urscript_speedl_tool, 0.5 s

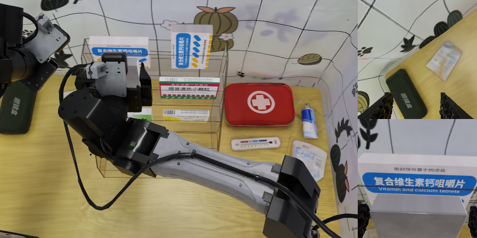R -115 546 391, 1 17 98, 100 0 -1, 93. L -292 580 432, -1 77 63, 75 43 -51, 45. Camera 869, 1 89 45, 100 -1 0

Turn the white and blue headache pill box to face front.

speedl(in_tool([-0.019, 0.006, 0.001, -0.05, 0.00, -0.01]), a=5) # right
rq_move(26) # right
speedl(in_tool([0.000, 0.000, 0.000, 0.00, 0.00, 0.00]), a=5) # left
rq_move(133) # left
